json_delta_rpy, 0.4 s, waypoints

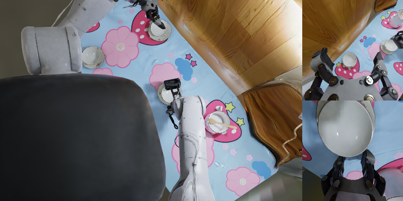R 331 115 16, -5 19 -98, 100 2 -4, 51. L 352 457 230, 75 -29 -60, -37 -93 -1, 121. Camera 187 -7 1034, 3 17 -99, 98 -20 0

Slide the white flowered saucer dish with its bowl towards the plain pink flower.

{"right": {"position": {"x": -0.9, "y": 9.1, "z": 0.1}, "rotation": {"roll": -0.1, "pitch": 0.6, "yaw": 0.6}, "grip": 0.41}}
